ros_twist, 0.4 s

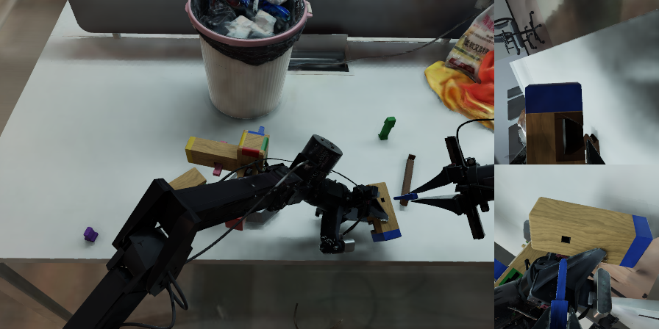R 362 -277 148, 14 74 -66, -82 -28 -49, 10. L 362 -230 62, -11 -89 -44, 25 40 -88, 32. Camera -2 12 716, 58 2 -81, 6 -100 2

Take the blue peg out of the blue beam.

right_twist: {linear: {x: -0.009, y: -0.031, z: -0.017}, angular: {x: -0.49, y: -0.47, z: 0.19}}
right_gripper: {position: 0.000}
left_twist: {linear: {x: 0.011, y: 0.010, z: 0.010}, angular: {x: 0.11, y: 0.58, z: 0.40}}
left_gripper: {position: 0.018}
